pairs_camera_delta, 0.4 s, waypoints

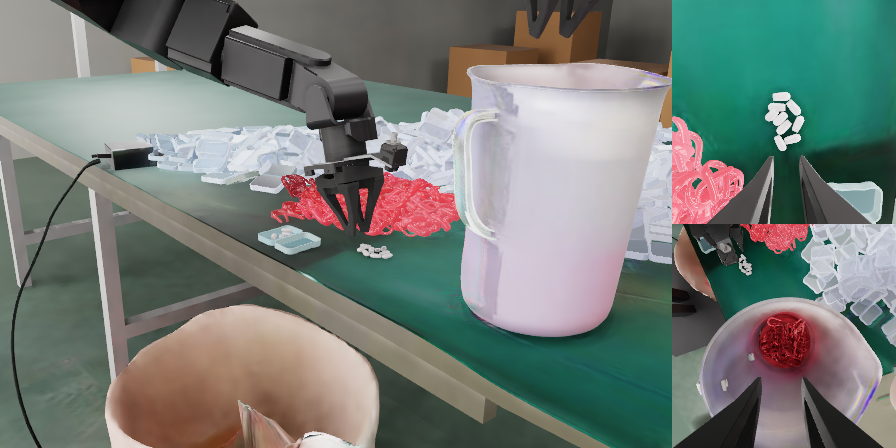R 213 -197 677, -9 83 54, 94 -11 32, 33. L 28 2 921, 16 98 13, -77 20 -61, 21. Camera 337, 1 -94 -33

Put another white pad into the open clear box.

R: position x=+0 y=+0 z=+0 grip=+1 | L: position x=+7 y=+6 z=+0 rotation rx=+0.2 ry=+0.4 rz=-0.4 grip=+1
